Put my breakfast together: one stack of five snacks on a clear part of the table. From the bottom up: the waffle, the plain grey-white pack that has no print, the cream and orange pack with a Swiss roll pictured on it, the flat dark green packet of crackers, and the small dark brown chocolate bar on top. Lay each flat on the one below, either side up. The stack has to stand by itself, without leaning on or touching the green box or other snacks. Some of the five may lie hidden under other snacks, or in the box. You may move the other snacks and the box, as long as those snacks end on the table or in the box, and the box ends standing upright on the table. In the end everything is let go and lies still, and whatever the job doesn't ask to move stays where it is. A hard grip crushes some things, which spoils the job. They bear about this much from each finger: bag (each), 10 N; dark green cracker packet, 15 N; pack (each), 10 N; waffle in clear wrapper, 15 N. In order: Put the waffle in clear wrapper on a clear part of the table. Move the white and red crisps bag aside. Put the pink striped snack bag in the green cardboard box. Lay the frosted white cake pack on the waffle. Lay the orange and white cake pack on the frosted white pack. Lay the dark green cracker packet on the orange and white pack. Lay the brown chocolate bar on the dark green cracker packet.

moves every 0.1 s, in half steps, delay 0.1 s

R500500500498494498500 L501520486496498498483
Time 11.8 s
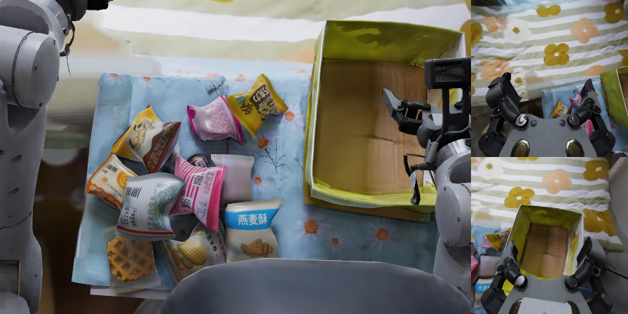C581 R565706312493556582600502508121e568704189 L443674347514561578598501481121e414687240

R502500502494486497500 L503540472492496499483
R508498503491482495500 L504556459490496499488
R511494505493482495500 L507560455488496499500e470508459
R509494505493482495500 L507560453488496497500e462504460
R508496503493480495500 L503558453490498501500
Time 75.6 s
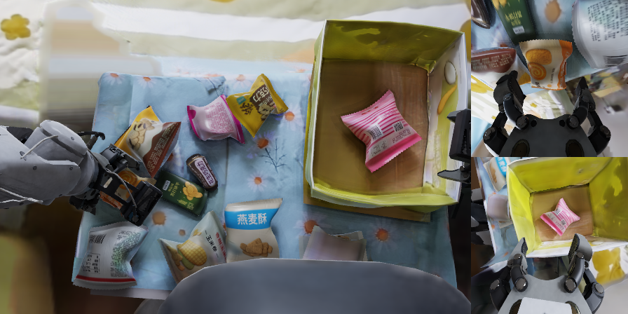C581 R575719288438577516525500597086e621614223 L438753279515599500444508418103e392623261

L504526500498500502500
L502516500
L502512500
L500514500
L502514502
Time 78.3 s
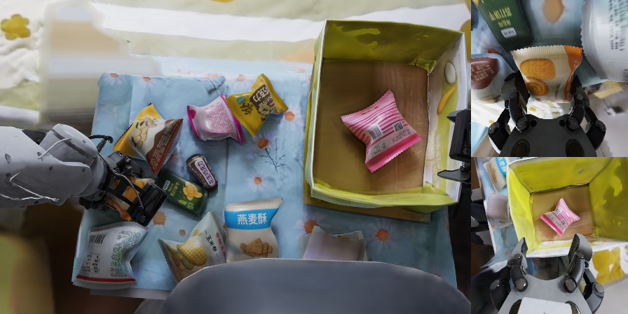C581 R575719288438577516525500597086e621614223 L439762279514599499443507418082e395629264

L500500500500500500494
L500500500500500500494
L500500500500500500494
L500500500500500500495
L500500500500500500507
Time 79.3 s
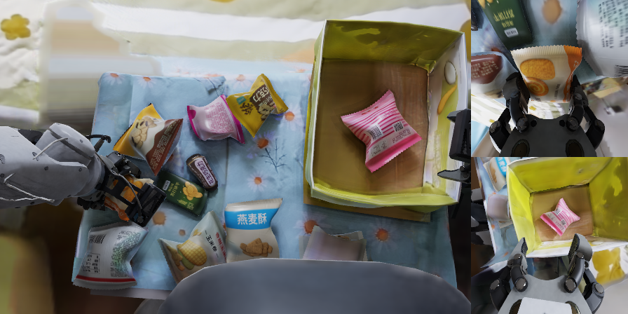C581 R575719288438577516525500597086e621614223 L439758278514599499443507418078e394627263

L494454497
L492448497
L492446497
L496468500
L500488502e487498489
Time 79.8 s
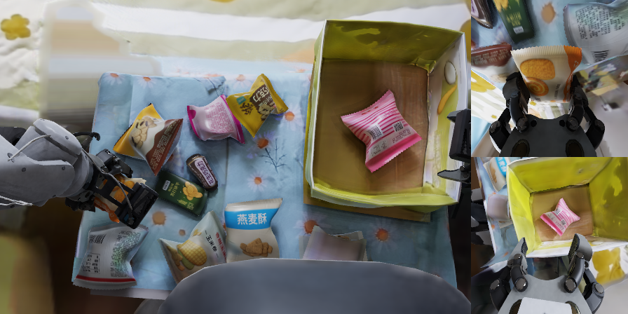C581 R575719288438577516525500597086e621614223 L437748277514599498443507418078e389620258

Le491506493
hold
hold
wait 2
L500476500
L500450500
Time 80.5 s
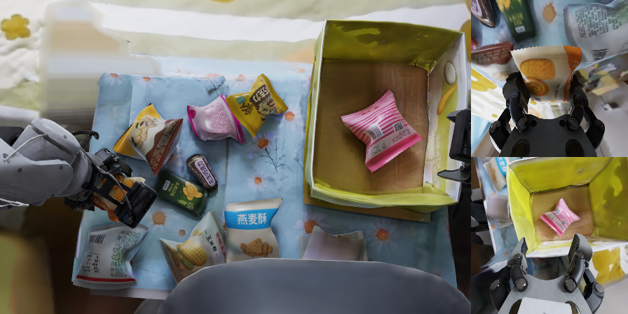C581 R575719288438577516525500597086e621614223 L437746277514599498443507418078e387619257

L528448497
L553460488
L564468481
L569480483
L573490482e529512529
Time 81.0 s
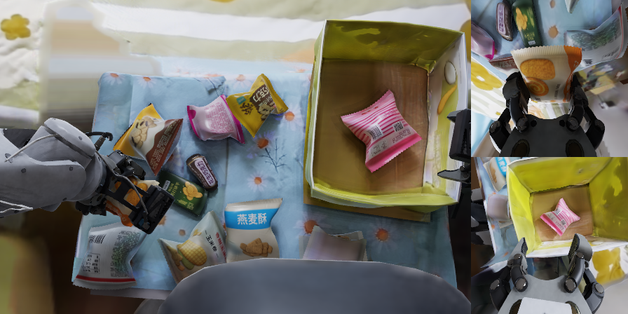C581 R575719288438577516525500597086e621614223 L446736275514599499444507417078e388615256

L574496478e534518533
L547500485
L547500485
L558500482
L576500476
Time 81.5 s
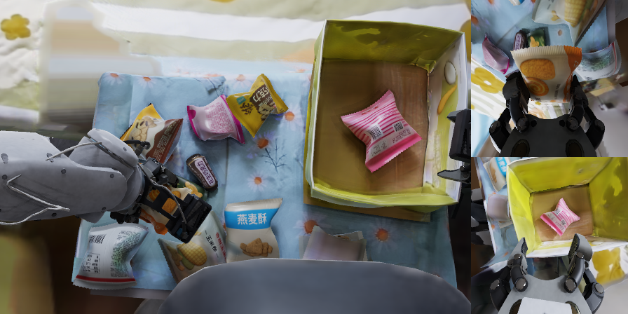C581 R575719288438577516525500597086e621614223 L460735271514599499444507417078e395617263

L546500483
L547500485
L559500484
L574500478e549528527
L547500487e526522515
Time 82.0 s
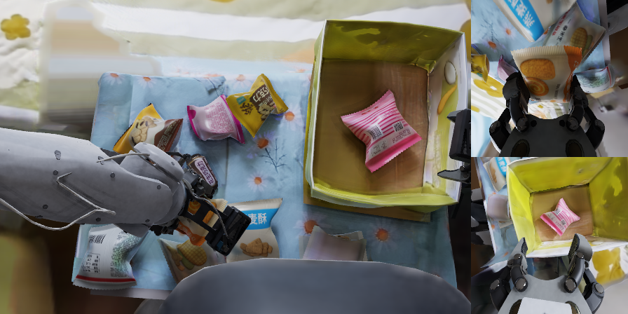C581 R575719288438577516525500597086e621614223 L475735266514599499444507418078e406620269

L549500485
L559502486
L574500478
L547500487
L547500487
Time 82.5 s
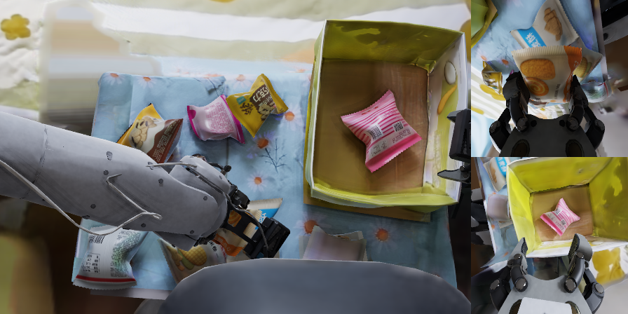C581 R575719288438577516525500597086e621614223 L488735262514599499443507418078e417625274

L559502486
L576500478e558532512
L547500487e531524505
L549500485
L559500484
